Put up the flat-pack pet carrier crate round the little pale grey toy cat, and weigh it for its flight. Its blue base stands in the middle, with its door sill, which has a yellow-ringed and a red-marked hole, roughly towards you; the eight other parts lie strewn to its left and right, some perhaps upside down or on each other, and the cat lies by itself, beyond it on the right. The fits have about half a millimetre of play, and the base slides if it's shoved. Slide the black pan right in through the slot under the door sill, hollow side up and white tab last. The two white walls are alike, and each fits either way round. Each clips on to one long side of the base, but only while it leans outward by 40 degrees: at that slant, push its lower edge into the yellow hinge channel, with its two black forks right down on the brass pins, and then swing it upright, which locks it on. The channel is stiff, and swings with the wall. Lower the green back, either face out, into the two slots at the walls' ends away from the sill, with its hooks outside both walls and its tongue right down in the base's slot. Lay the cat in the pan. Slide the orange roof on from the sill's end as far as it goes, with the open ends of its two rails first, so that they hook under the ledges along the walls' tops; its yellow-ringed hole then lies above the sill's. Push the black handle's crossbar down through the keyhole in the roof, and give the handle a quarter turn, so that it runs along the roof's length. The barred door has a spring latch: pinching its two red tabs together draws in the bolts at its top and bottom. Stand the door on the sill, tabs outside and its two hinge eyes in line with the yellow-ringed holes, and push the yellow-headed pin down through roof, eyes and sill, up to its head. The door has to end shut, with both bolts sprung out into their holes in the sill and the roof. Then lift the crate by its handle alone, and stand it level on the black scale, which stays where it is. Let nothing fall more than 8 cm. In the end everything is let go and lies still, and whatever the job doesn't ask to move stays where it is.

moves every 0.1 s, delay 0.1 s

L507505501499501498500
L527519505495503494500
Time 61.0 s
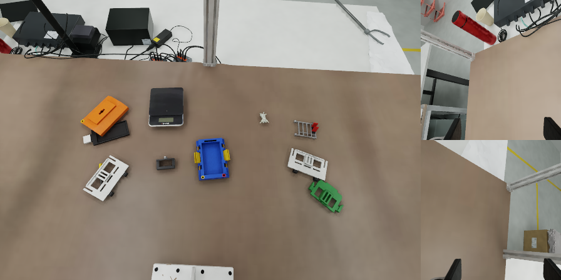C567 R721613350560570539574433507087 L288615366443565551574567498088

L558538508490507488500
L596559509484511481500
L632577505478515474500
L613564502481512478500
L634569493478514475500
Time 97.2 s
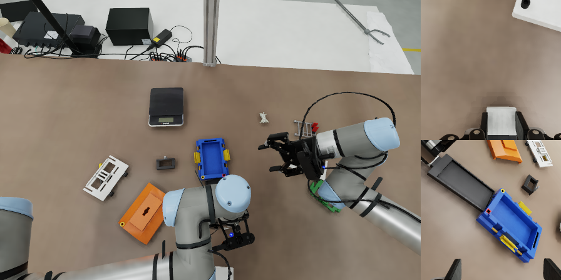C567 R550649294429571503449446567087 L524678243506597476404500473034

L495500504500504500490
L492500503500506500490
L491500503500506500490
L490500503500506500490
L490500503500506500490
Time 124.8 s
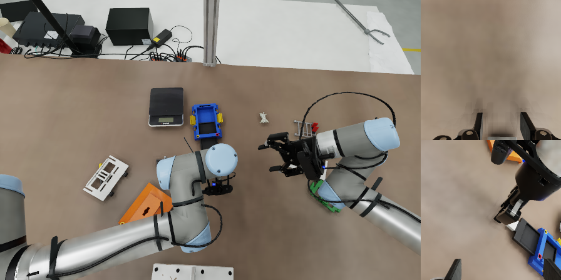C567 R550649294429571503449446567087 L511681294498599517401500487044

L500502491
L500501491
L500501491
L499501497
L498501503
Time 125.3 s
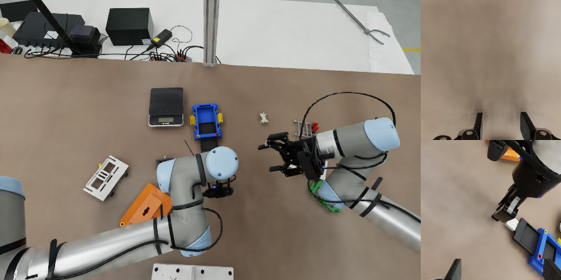C567 R550649294429571503449446567087 L511681292498599517401500487044

L497502509
L496502513
L497501516
L498500517
L498499513
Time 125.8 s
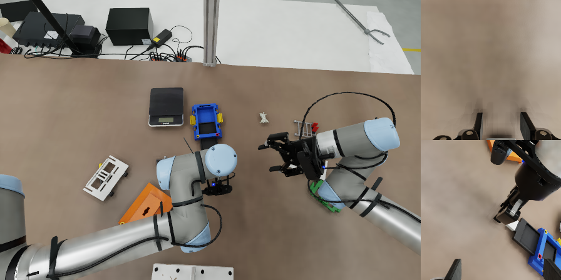C567 R550649294429571503449446567087 L511682295497599517401500487044

L498499512
L498499511
L499500511
L499500511
L499500510
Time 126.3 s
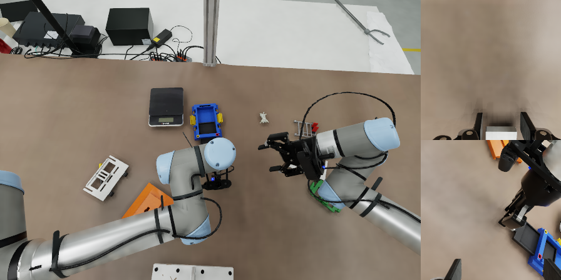C567 R550649294429571503449446567087 L510681299497599517401500487044

L499500510
L499500509
L499500508
L499500507
L499499507
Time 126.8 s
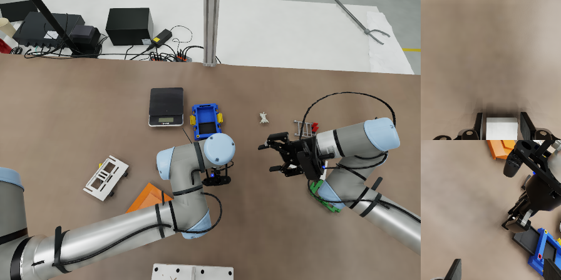C567 R550649294429571503449446567087 L510682301497599517401500487044

L499499506
L499499506
L499500505
L499500504
L500500504
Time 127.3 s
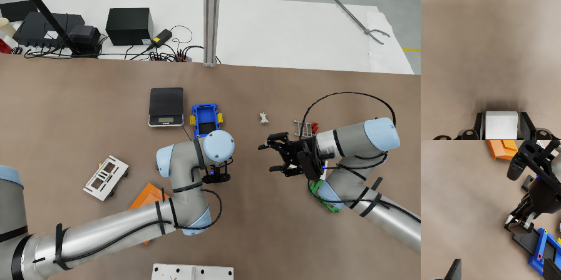C567 R550649294429571503449446567087 L510681303497599517401500487044

L500500504
L500500504
L500500504
L499500504
L499500504
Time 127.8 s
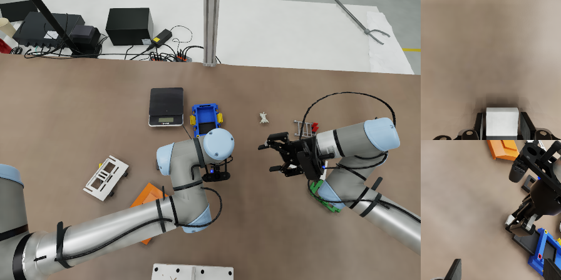C567 R550649294429571503449446567087 L509681305497599517401500487044

L499500504
L499500504
L500500504
L500499503
hold
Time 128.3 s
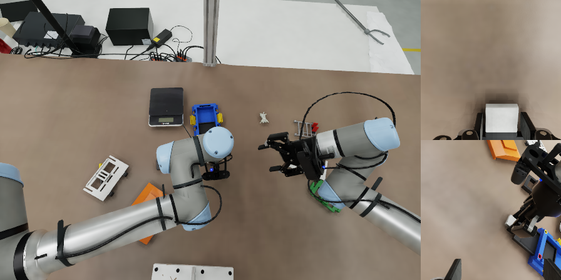C567 R550649294429571503449446567087 L509681306497599517401500487044

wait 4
L500498497
L500495494
L501490493
L500485493
L499483492
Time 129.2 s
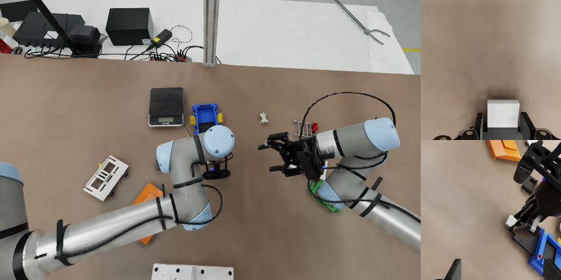C567 R550649294429571503449446567087 L510679306498599517401500487044

L499480492
L499479493
L500478493
L499484494
L499490496
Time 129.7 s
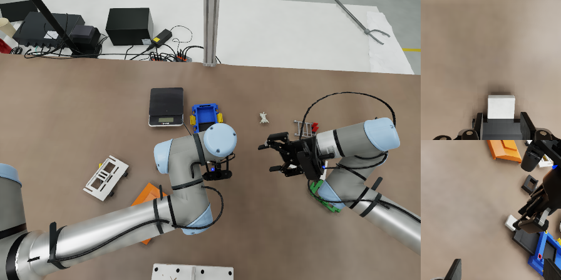C567 R550649294429571503449446567087 L510673304498599517401500487044

L499495497
L498498498
L498500499
L498501499
L498501499
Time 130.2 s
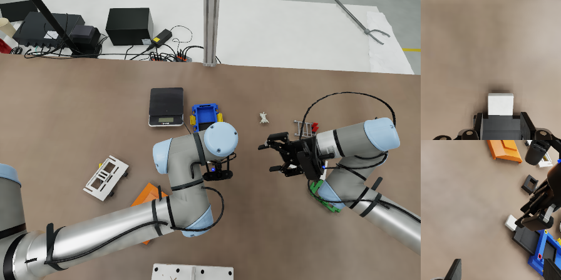C567 R550649294429571503449446567087 L510671303498599517401500487044

L498501499
L498501499
L499501499
L499502499
L499502499
L499502500
L498501505500500500480
L497501511500500500480
L497500517500500500480
L497499522
L498498524500500500494
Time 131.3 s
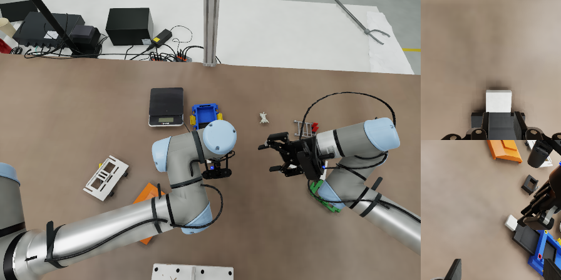C567 R550649294429571503449446567087 L509671305497599517401500487027

L499498522
L498498522
L498498522
L498498523
L498498524
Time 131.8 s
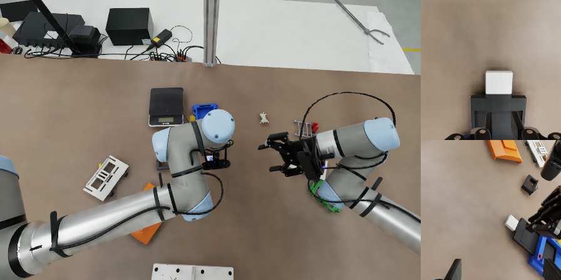C567 R550649294429571503449446567087 L508671312497599517401499487024

L498498525500501500500
L499498522
L499498522
L499498523
L498498523
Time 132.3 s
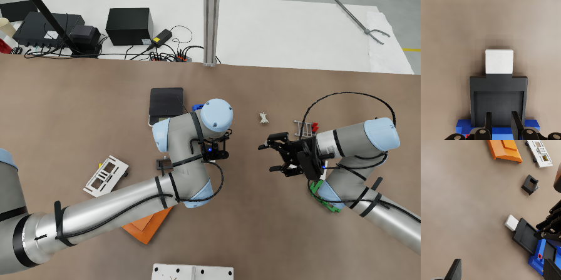C567 R550649294429571503449446567087 L507670319497599517401499488024

L498498524
L498498525
L498498522
L498500522
L498502522
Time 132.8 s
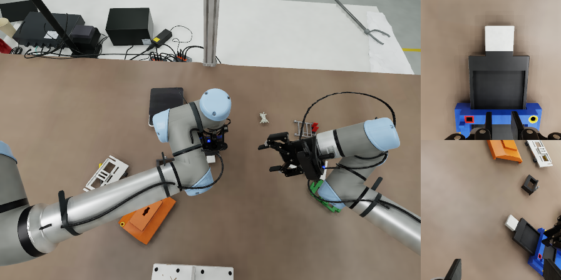C567 R550649294429571503449446567087 L507670326497599517401499488024

L499503520
L499504521
L499505521
L499505520
L499509518
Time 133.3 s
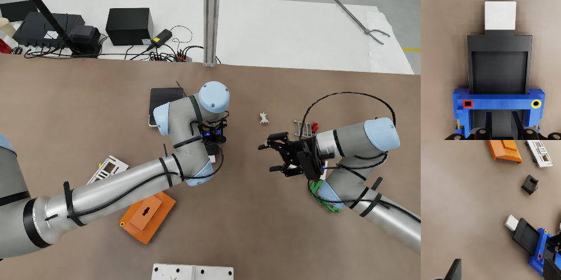C567 R550649294429571503449446567087 L506671332497599517401499488024

L499513515
L499512511
L500514506
L501515502
L502512496
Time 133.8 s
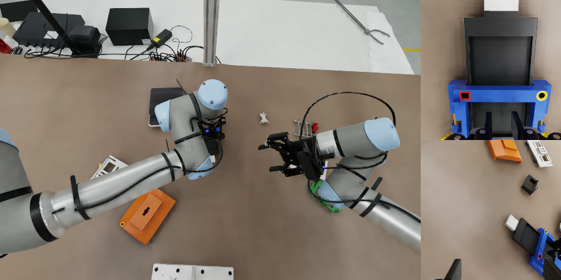C567 R550649294429571503449446567087 L505674336497599517401499488024

L502509491
L503506487
L503504484
L502503481
L502502478
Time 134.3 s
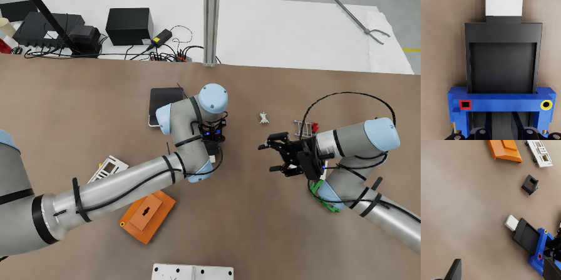C567 R550649294429571503449446567087 L506676334497599517401500488024

L502502477
L502502475
L502502474
L502502473
L503502473
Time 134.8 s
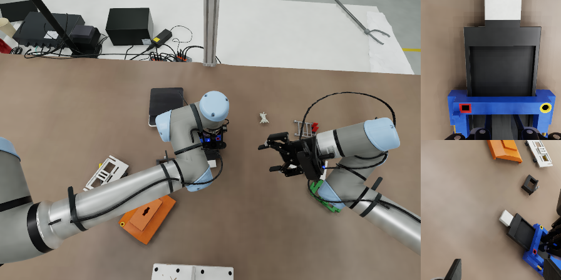C567 R550649294429571503449446567087 L507676328497598517401500488024

L502503474
L503503474
L502503474
L502502474
L502502473
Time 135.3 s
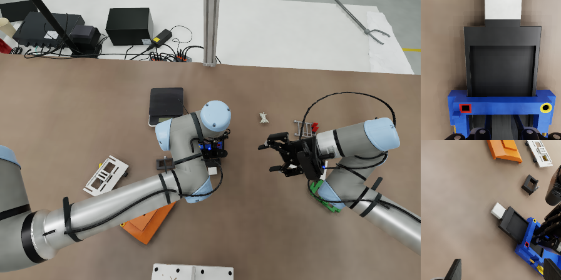C567 R550649294429571503449446567087 L508676321497598517401500488024

L502502474
L503502474
L503502474
L503502474
L503502473
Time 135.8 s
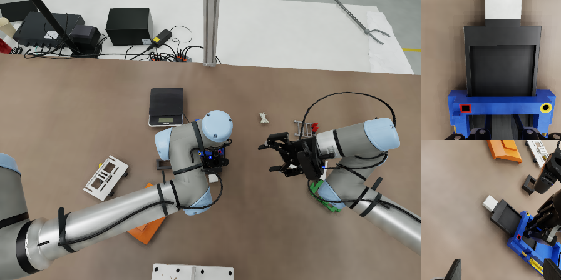C567 R550649294429571503449446567087 L508676314497598517401500488024

L502502474
L502502474
L502502474
L502502474
L502502473
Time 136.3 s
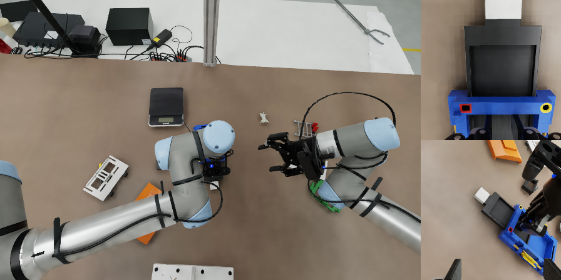C567 R550649294429571503449446567087 L509676307497598517401500488024

L502502474
L502502474
L502502474
L502502474
L502502475
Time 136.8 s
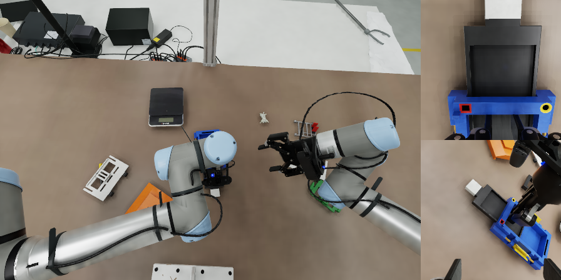C567 R550649294429571503449446567087 L510676299497598517401500488024

L502502476
L502502480
L502502482
L502502483
L501502484
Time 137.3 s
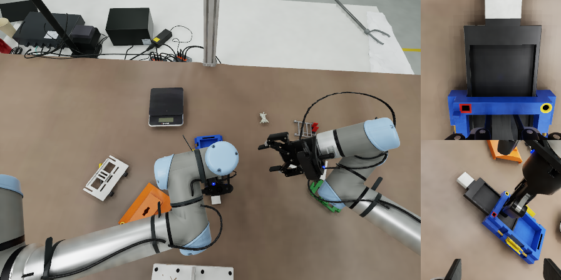C567 R550649294429571503449446567087 L511676294497598517401500488024

L501502484
L501501487
L500501491
L500500496
L499495498
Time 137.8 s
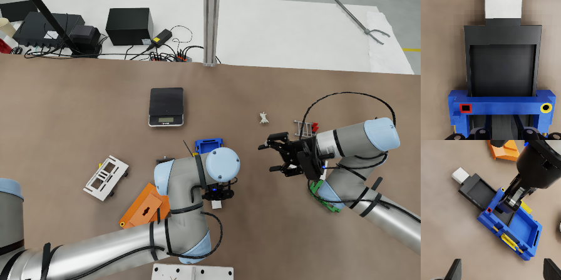C567 R550649294429571503449446567087 L511676290497599517401500488024

L499489500
L499484500
L499482501
L499486501
L499491501
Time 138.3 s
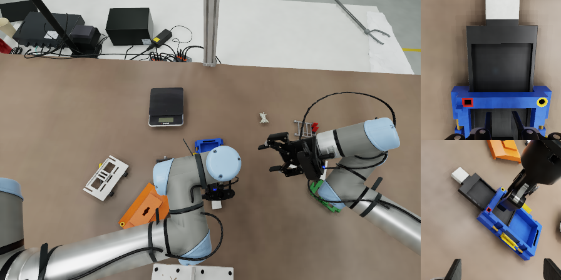C567 R550649294429571503449446567087 L511673290497599517401499488024

L499495501
L499498500
hold
hold
hold
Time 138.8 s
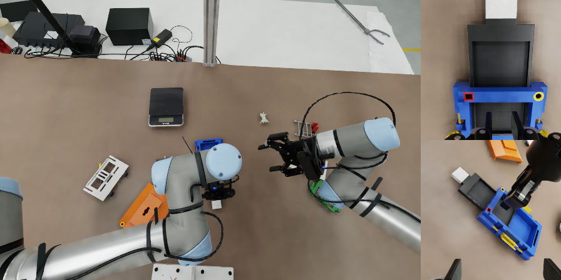C567 R550649294429571503449446567087 L511671290497599517401499488024

hold
hold
L501500494500500499528
L502498488499500499528
L503497484499500499528
L503496479499500499528
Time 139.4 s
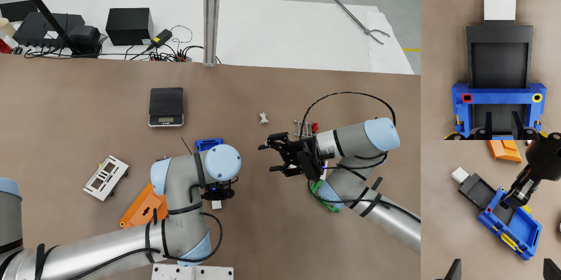C567 R550649294429571503449446567087 L511671289498599517401500488032

L503496477498500500513
L503496477
L503497476497500500500
L503499476495500500500
L503501475494501499500
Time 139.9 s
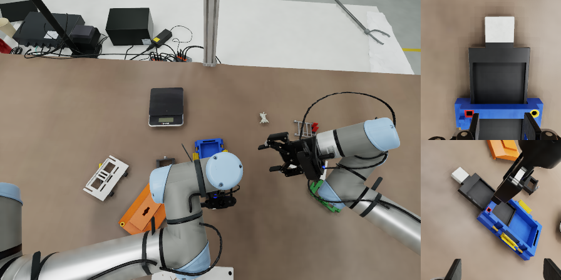C567 R550649294429571503449446567087 L512670283498599515401500488052

L504502474493501499500
L503502479494500499500
L503502478494500499500
L503502478494500500500
L503502477494500500500
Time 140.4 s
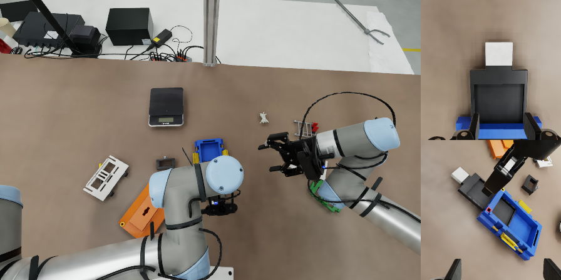C567 R550649294429571503449446567087 L513670276499600509401500488052

L503502476494500500500
L503502479495500499500
L503502480495500499500
L502502481495500499500
L503502482495500499500
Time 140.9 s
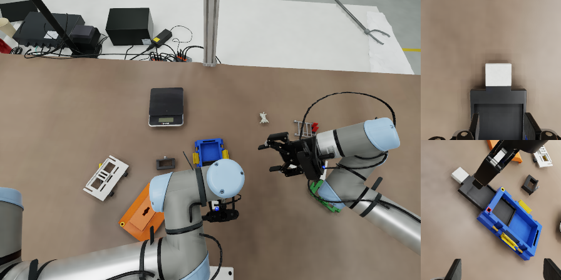C567 R550649294429571503449446567087 L513671270499600503401500488052

L503501483495500499500
L503501484495500500500
L502501485496500500500
L502501486496500500500
L502501488497500500500
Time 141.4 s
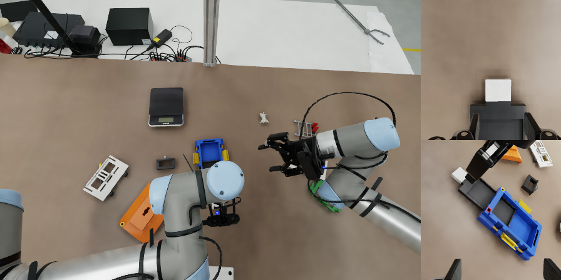C567 R550649294429571503449446567087 L514672266500600498401500488052

L502501490
L502502491498500499500
L502503492
L501504493498500499500
L502504494
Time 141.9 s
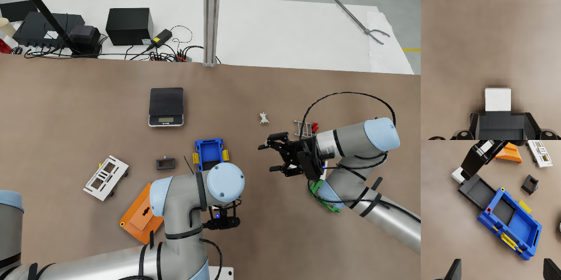C567 R550649294429571503449446567087 L514672263500600496401500488052

L501504494
L501504495
L501504495499500500500
L501504496
L501504496498500500500
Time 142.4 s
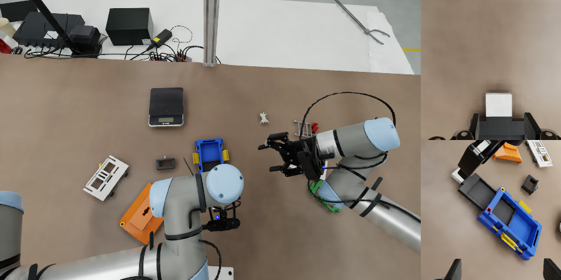C567 R550649294429571503449446567087 L514673262501600495401500488052

L501504496
L501503496
L501503496
L501502496
L501503496
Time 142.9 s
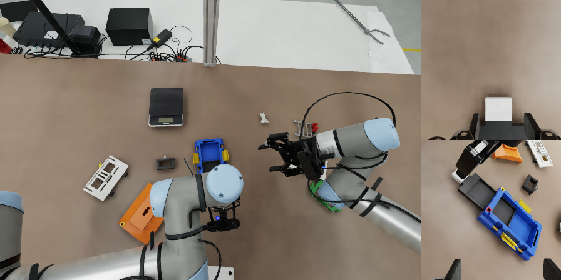C567 R550649294429571503449446567087 L514674261501600493401500488052

L501503495499501500500
L501503496
L500503496
L500502497
L501502498
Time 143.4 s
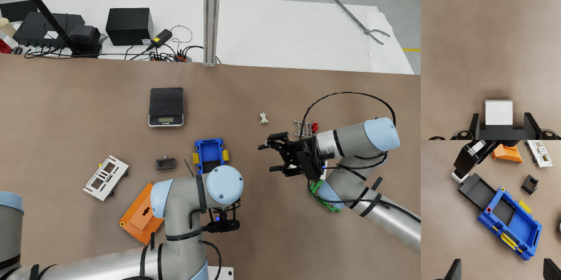C567 R550649294429571503449446567087 L515675260501600493401500488052

L500501498
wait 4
L501504499
L501507500
L502510500
L502512501500499500500
L502512501
L503512501
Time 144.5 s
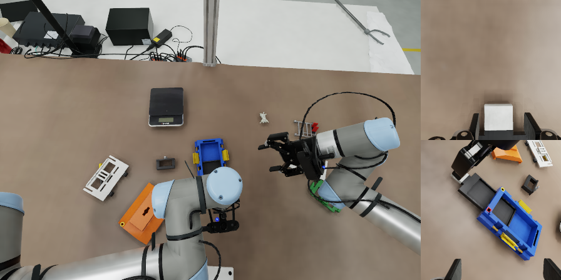C567 R550649294429571503449446567087 L514677259501600492401500488052

L503510501
L503508501
L502506501
L502504500
L502502500500500500460
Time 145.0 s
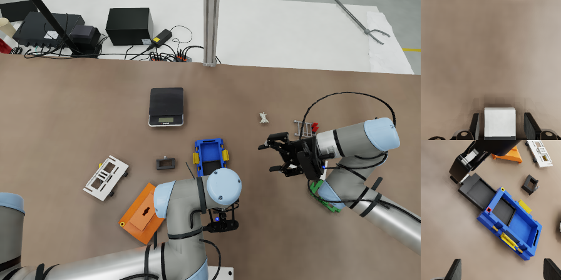C567 R550649294429571503449446567087 L514681259501600492401500488052

L502501500500500500460
L502500500500500500460
L502499501
L502499501500500500463
L502499501500500500466
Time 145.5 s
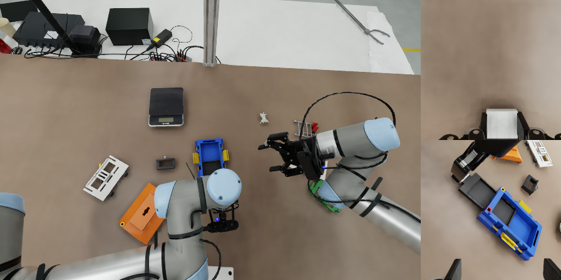C567 R550649294429571503449446567087 L515681259501600492401500488034

L502499501500500500466
L501499501500500500466
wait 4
L501499501499500500490
L501498501498500499490
L500497501497500499490
L500497501496500499490
L500497504497500499490
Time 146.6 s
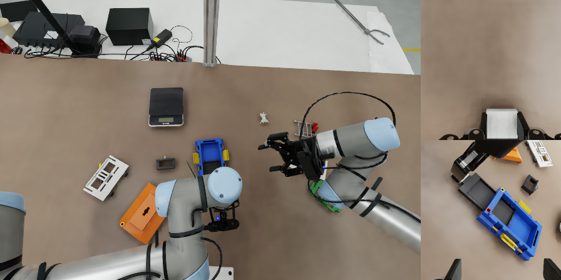C567 R550649294429571503449446567087 L515681259501600491401500488034

L499498506
L499499510
L499499512
L499500512
L499500512
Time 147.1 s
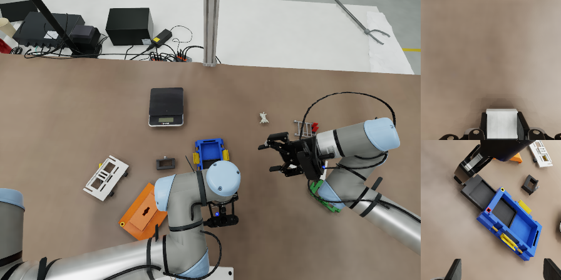C567 R550649294429571503449446567087 L515680261501599489401500488034

L499500512
L499500511
L499500510
L499500509
L499500508
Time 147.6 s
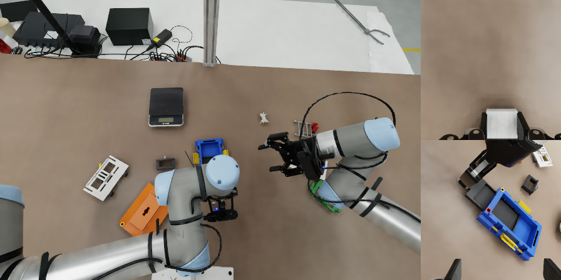C567 R550649294429571503449446567087 L514680264501599488401500488034

L499500508
L499500507
L499500507
L499500506
L499500506
